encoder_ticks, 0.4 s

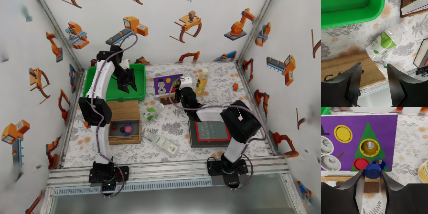R joints 35 99 46 38 26 9, 427 -95 126, 96 14 -23, 13 -99 -3, 25. L joints -11 123 130 -85 16 -12, 404 173 184, 14 -34 -93, -1 -94 34, 44. Camera -193 27 950, 52 -1 -85, -5 -100 -2
2446,3169,2572,2481,2342,2156,25,1926,3453,3531,1086,2235,1910,44

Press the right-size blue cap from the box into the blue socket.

2432,3216,2595,2490,2338,2136,20,1920,3446,3540,991,2026,1948,45
